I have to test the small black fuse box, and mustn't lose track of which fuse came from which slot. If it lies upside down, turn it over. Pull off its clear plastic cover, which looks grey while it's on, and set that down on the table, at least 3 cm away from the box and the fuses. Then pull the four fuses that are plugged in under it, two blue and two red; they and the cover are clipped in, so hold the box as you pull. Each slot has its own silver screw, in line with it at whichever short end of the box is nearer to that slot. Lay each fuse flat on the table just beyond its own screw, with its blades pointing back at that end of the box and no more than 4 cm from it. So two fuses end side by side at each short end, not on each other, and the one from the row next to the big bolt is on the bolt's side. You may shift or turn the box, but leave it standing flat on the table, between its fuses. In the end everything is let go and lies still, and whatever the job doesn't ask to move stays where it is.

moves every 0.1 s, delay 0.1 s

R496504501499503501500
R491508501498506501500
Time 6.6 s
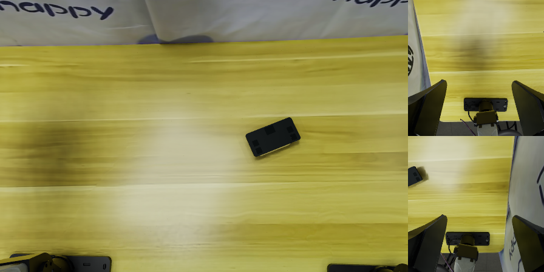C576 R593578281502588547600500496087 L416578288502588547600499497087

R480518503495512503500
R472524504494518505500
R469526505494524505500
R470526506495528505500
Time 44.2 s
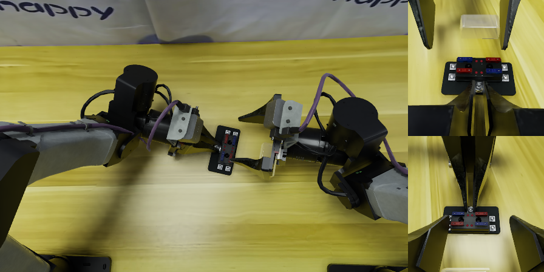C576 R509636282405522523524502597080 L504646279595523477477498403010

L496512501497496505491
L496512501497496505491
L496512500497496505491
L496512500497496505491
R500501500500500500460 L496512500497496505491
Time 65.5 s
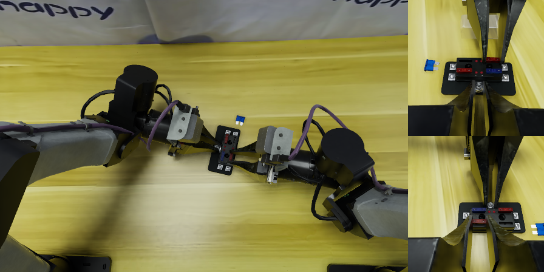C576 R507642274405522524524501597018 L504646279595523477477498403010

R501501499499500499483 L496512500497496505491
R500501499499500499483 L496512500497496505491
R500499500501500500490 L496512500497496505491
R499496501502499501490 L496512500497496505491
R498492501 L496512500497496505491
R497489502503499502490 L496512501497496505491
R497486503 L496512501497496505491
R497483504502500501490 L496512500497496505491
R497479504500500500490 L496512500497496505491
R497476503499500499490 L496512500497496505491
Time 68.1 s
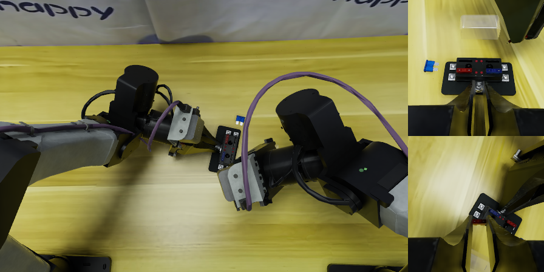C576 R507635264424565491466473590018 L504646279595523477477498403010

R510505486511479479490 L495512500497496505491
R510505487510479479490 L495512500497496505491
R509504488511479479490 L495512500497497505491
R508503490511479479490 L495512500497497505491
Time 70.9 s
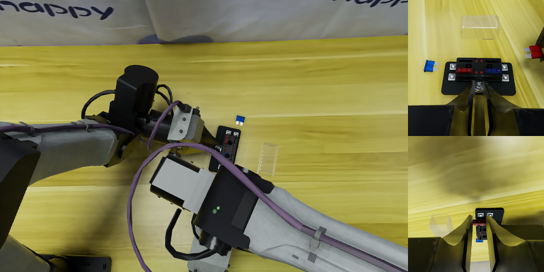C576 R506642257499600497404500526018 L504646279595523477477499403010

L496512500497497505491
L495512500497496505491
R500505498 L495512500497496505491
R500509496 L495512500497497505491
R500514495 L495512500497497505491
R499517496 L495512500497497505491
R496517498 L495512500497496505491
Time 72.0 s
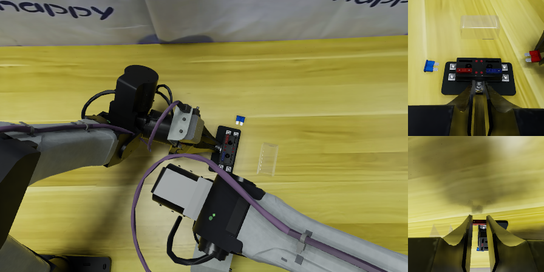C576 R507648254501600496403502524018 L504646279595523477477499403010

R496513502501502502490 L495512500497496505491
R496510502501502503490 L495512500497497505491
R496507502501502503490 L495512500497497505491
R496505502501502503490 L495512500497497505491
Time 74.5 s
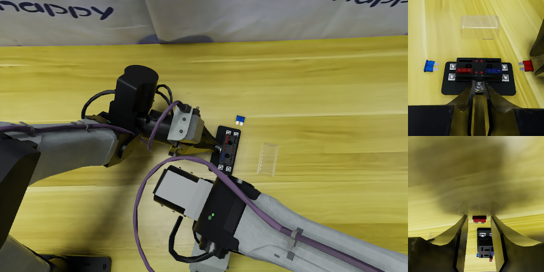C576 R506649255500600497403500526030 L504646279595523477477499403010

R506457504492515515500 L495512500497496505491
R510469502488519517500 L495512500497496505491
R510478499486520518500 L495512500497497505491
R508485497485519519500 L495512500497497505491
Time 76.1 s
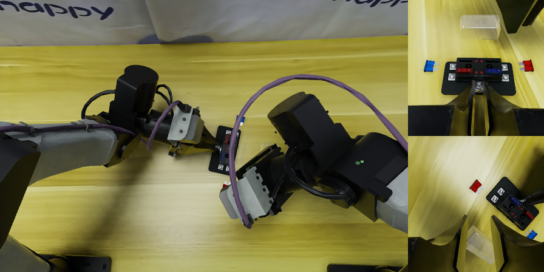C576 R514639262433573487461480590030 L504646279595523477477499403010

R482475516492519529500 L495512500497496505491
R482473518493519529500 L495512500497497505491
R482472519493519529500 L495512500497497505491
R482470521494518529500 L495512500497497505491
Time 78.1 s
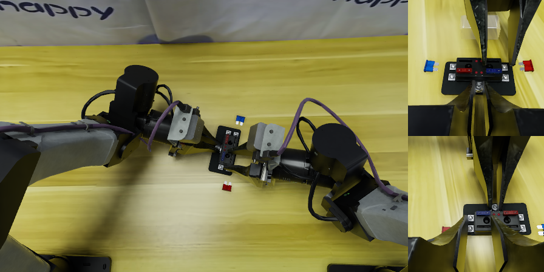C576 R505642273407528523525506597030 L504646279595523477477499403010

R493482508506500506500 L495512500497497505491
R493482508506500506500 L495512500497497505491
R494484507506500505500 L495512500497496505491
R495487506504499504500 L495512500497496505491
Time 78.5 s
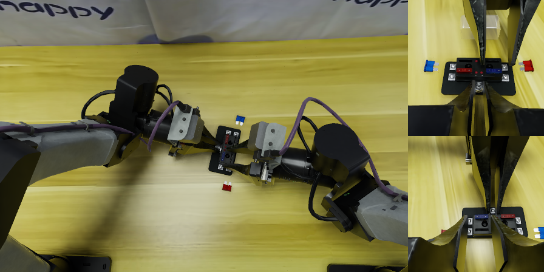C576 R505639274406525524525503597030 L504646279595523477477499403010

R496491504503499502500 L495512500497497505491
R498494503 L495512500497497505491
R499498500 L495512500497497505491
L495512500497496505491
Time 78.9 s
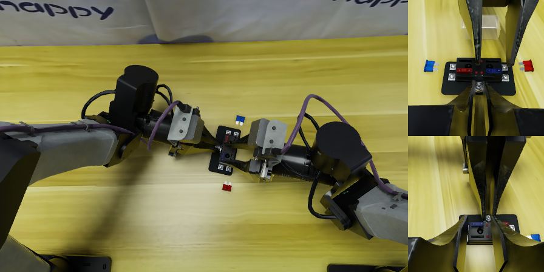C576 R504637275406523524525502597030 L504646279595523477477499403010

L495512500497496505491
R500502499 L495512500497496505491
R500504499 L495512500497497505491
R499508498 L495512500497497505491
R499511498 L495512500497497505491
R499512498 L495512500497496505491
R499510498 L495512500497496505491
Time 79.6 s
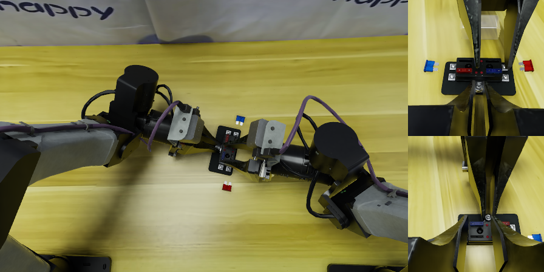C576 R503639275406523524525502597030 L504646279595523477477499403010

R499510497 L495512500497496505491
R500511497 L495512500497497505491
R500509497 L495512500497497505491
R501507497 L495512500497497505491
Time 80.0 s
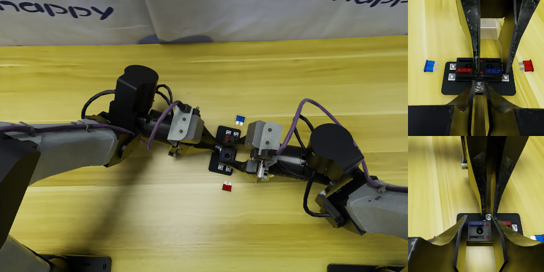C576 R503641276405522524525501597030 L504646279595523477477499403010

R501505496 L495512500497496505491
R502505496 L495512500497496505491
R502506495 L495512500497497505491
R502507495 L495512500497497505491
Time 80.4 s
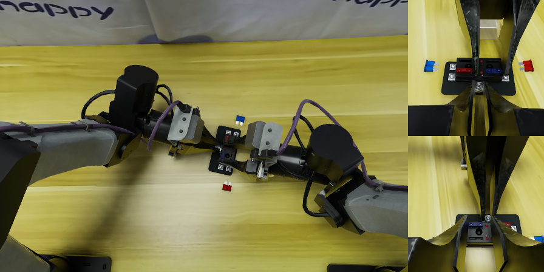C576 R503641276405521524525500597030 L504646279595523477477499403010

R502507495 L495512500497496505491
R502507496 L495512500497496505491
R502504497 L495512500497497505491
R502502498 L495512500497497505491
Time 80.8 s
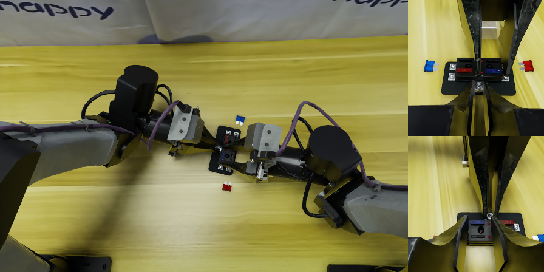C576 R503642275405522524524501597030 L504646279595523477477499403010

R501502498 L496512500497497505491
R501502499 L495512500497496505491
R501502499 L495512500497496505491
R501502499 L495512500497497505491
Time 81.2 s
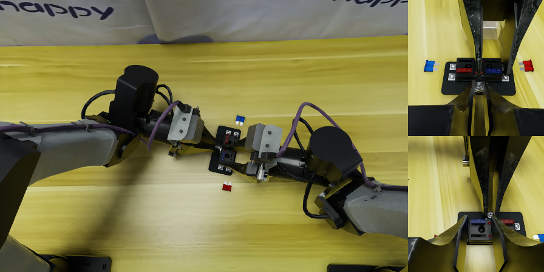C576 R503642275405522524524501597030 L504646279595523477477499403010

R501502499 L495512500497497505491
L495512500497496505491
L495512500497496505491
L495512500497496505491
L495512500497497505491
L495512500497497505491
L495512500497497505491
R501502499499499500470 L495512500497496505491
R501501499499499500470 L495512500497496505491
R500501500499500500484 L495512500497496505491
R500501500499500500483 L495512500497497505491
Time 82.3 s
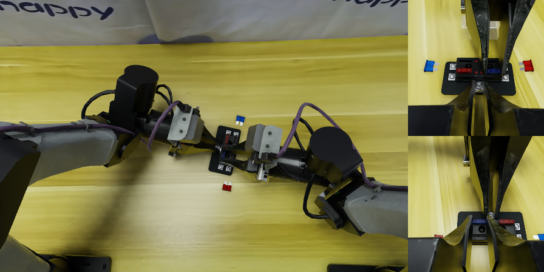C576 R503642275405522524524501597018 L504646279595523477477499403010

R500501500499500500483 L495512500497497505491
R500499500500499500490 L495512500497497505491
R499496501501499501490 L495512500496496505491
R498493502502499502490 L495512500497496505491
R497489502502499502490 L495512500497496505491
R496486502 L495512500497497505491
R496483503501499501490 L495512500497497505491
R497479503500499500490 L495512500497497505491
R497476503499500500490 L495512500497496505491
R497471503 L495512500497496505491
R497469503 L495512500497496505491
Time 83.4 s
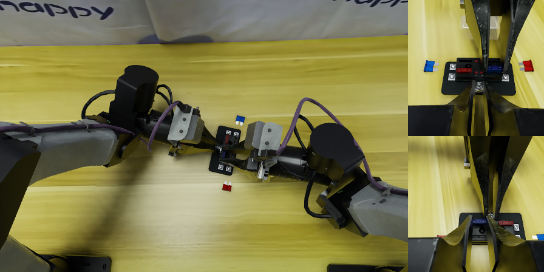C576 R503639274406524523524503597018 L504646279595523477476499403010

R498475502504496498490 L495512500497496505491
R499479499507492495490 L495512500497496505491
R500483497511487491490 L495512500497496505491
R502486494513484488490 L495512500497496505491
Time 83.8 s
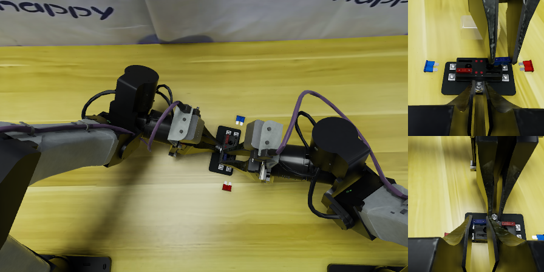C576 R503637272406529517518501598018 L504646279595523477476499403010

R504487492515482486490 L495512500497496505491
R505490490515481484490 L495512500497496505491
R507492488515480484490 L495512500497496505491
R507493485514479483490 L495512500497496505491
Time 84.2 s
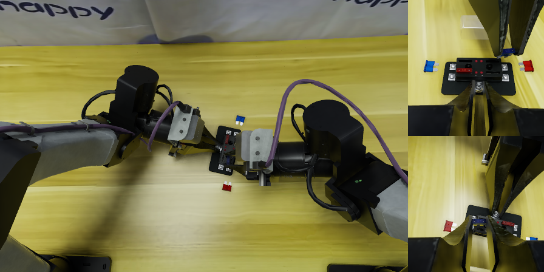C576 R505636270410542506501489599018 L504646279595523477476499403010

R507493483514479483490 L495512500497496505491
R507491483514479484490 L495512500497496505491
R508491486515479484490 L495512500497496505491
R508492488516480483490 L495512500497496505491
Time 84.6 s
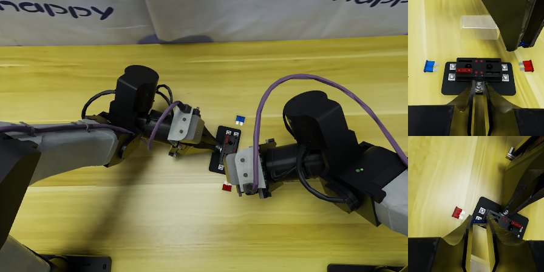C576 R507637265418557491478482596018 L504646279595523477476499403010

R507493490516480482490 L495512500497496505491
R507495491516480482490 L495512500497496505491
R507497493515481481490 L495512500497496505491
R507501494514481480490 L495512500497496505491
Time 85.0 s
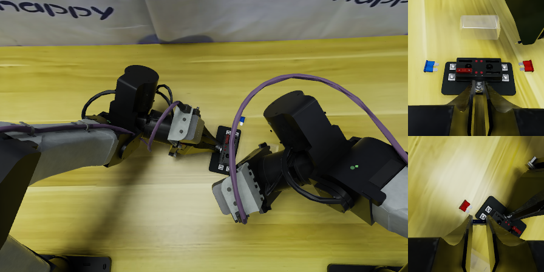C576 R507636261430570485456475586018 L504646279595523477476499403010

R506503495514481480490 L495512500497496505491
R505502496514481480490 L495512500497496505491
R504502497514482480490 L495512500497496505491
R502501499514482480490 L495512500497496505491
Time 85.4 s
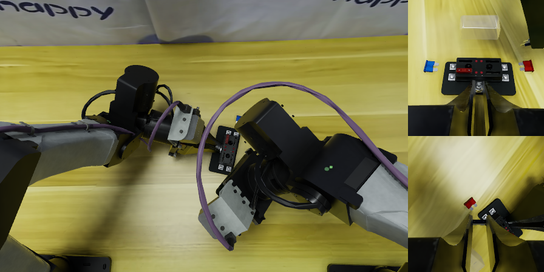C576 R506638258447582481436475572018 L504646279595523477476499403010

R500501501514482480490 L495512500497496505491
R500501503514482480490 L495512500497496505491
R499501504515481480490 L495512500497496505491
R499501504515481480490 L495512500497496505491
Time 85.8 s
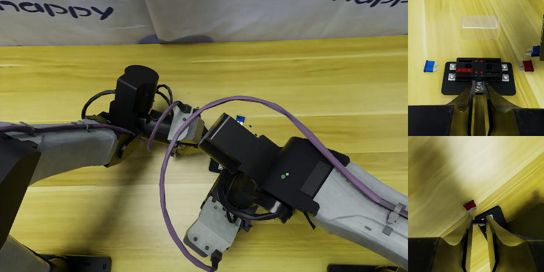C576 R504641257465592482420480557018 L504646279595523477476499403010

R498500505515481480490 L495512500497496505491
R498500505514481480490 L495512500497496505491
R498501505514481479490 L495512500497496505491
R499503504515481479490 L495512500497496505491
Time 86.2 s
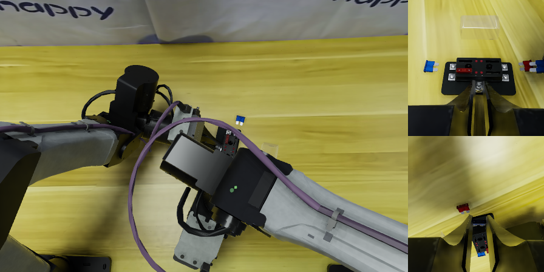C576 R500643257483598488408489538018 L504646279595523477476499403010

R502505502512486483490 L495512500497496505491
R506505502509491488490 L495512500497496505491
R507503504506496492490 L495512500497496505491
R505502504505497495490 L495512500497496505491
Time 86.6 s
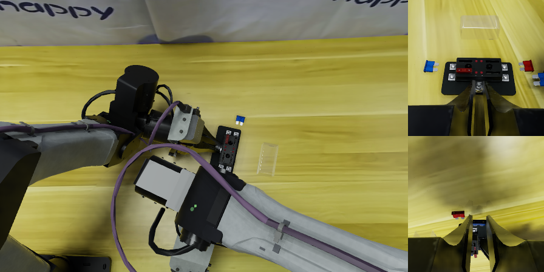C576 R498647256495600493404497528018 L504646279595523477476499403010

R504504502504498495490 L495512500497496505491
R503504501504498496490 L495512500497496505491
R503506502504498496490 L495512500497496505491
R503507503504498497490 L495512500497496505491
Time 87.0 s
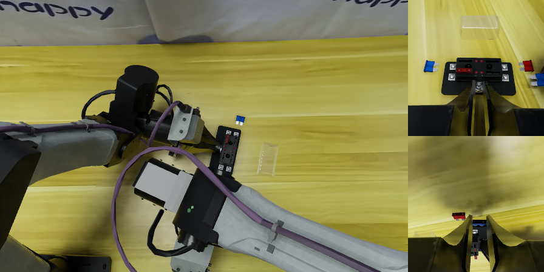C576 R499649255497600494404498527018 L504646279595523477476499403010

R502507504504498497490 L495512500497496505491
R502504504504498497490 L495512500497496505491
R501501504504499498490 L495512500497496505491
R502499503504499498490 L495512500497496505491
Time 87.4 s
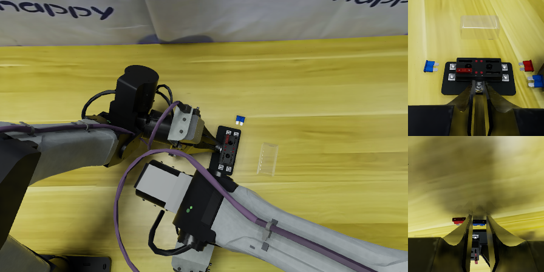C576 R499650255497600494404499527018 L504646279595523477476499403010

R502499503504499498490 L495512500497496505491
R502499503503498498490 L495512500497496505491
R502499503503499498490 L495512500497496505491
R502499503 L495512500497496505491
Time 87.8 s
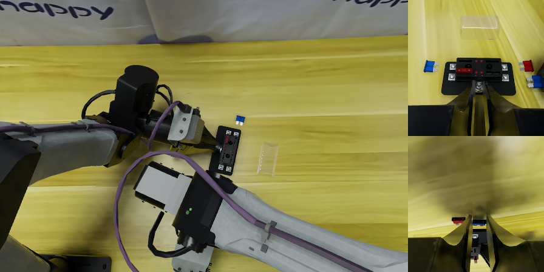C576 R499650256498600496404499526018 L504646279595523477476499403010

R501499501 L495512500497496505491
L495512500497496505491
L495512500497496505491
L495512500497496505491
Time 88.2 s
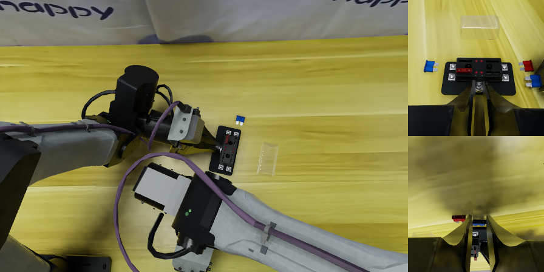C576 R499650256499600497403500526018 L504646279595523477476499403010

L495512500497496505491
L495512500497496505491
R501499500499500500514 L495512500497496505491
R501499500499500500506 L495512500497496505491
R501499500499500500505 L495512500497496505491
L495512500497496505491
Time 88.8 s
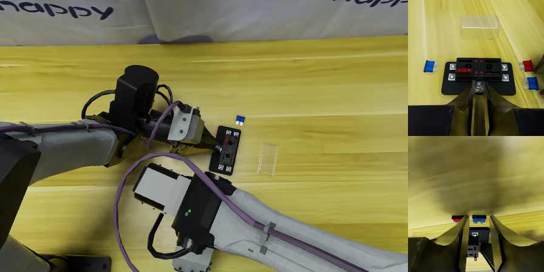C576 R499650256499600497403500526024 L504646279595523477476499403010

L495512500497496505491
L495512500497496505491
L495512500497496505491
R500492501 L495512500497496505491
R500486500 L495512500497496505491
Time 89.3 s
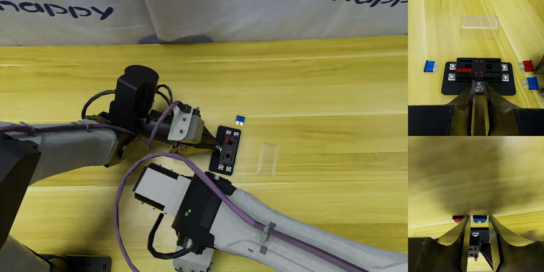C576 R500650256500600497403501526024 L504646279595523477476499403010

R500471501499502503500 L495512500497496505491
R503458501498504505500 L495512500497496505491
R507459502495510511500 L495512500497496505491
R511462502492515516500 L495512500497496505491
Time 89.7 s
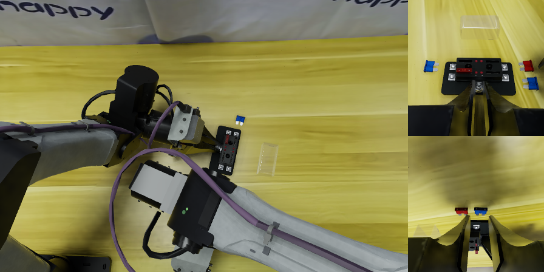C576 R500644257499600496404500527024 L504646279595523477476499403010

R513471501490519519500 L495512500497496505491
R515483497488520519500 L495512500497496505491
R510490496487520521500 L495512500497496505491
R503489499488520524500 L495512500497496505491
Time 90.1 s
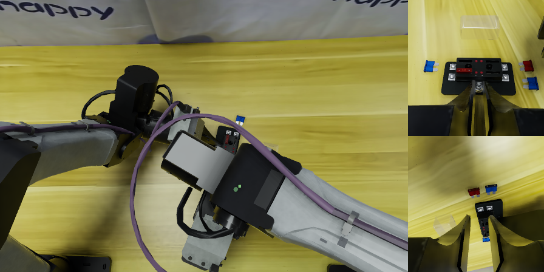C576 R508639258485598487411492545024 L504646279595523477476499403010

R498486502490521526500 L495512500497496505491
R495485504490521527500 L495512500497496505491
R492485506491521527500 L495512500497496505491
R491485508491520527500 L495512500497496505491
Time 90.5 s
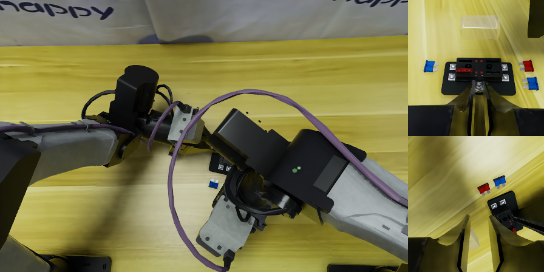C576 R513638258465592482425484564024 L504646279595523477476499403010

R489485509491520527500 L495512500497496505491
R488484511491520528500 L495512500497496505491
R487483513491520528500 L495512500497496505491
R487483515492520528500 L495512500497496505491
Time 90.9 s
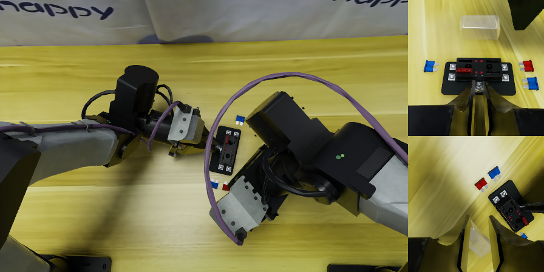C576 R515638261446582482444481581024 L504646279595523477476499403010

R485482517492519528500 L495512500497496505491
R485481518493519529500 L495512500497496505491
R484479520493519529500 L495512500497496505491
R484478521494519529500 L495512500497496505491
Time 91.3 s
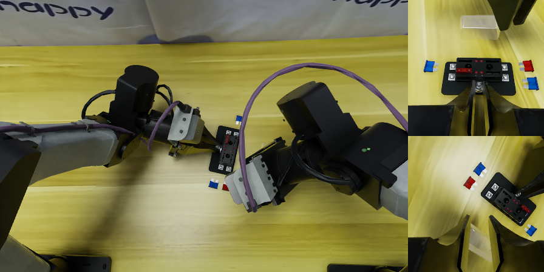C576 R516639265429570488467482593024 L504646279595523477476499403010

R482476523495519529500 L495512500497496505491
R482476524495518529500 L495512500497496505491
R483474526496518529500 L495512500497496505491
R484473528496518529500 L495512500497496505491
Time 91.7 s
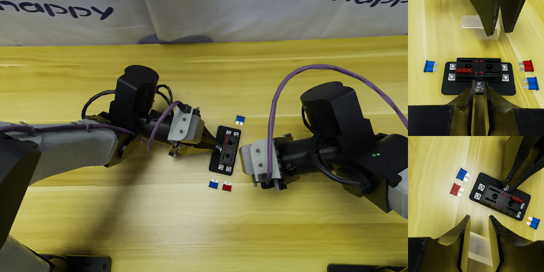C576 R514639270416555499491488599024 L504646279595523477476499403010

R485474528496518528500 L495512500497496505491
R486476527496518528500 L495512500497496505491
R484480525497516525500 L495512500497496505491
R483480523499513523500 L495512500497496505491
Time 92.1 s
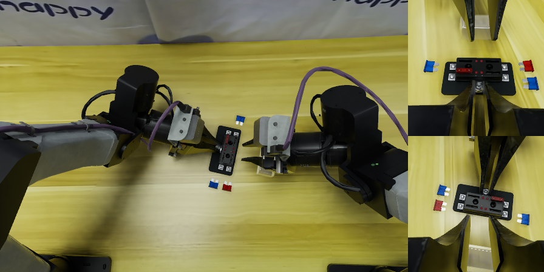C576 R513640276409540513513499599024 L504646279595523477476499403010

R483478522501511520500 L495512500497496505491
R486477519504508517500 L495512500497496505491
R488479515506506513500 L495512500497496505491
R490483511507504510500 L495512500497496505491
